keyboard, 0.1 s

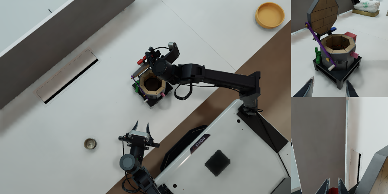R -8 886 372, -53 50 68, 34 86 -37, 14. L -32 973 94, 18 21 96, 98 2 -19, 42. Camera 1200, -2 98 22, 100 2 0

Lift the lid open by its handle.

R> d2 f1 s2 x11
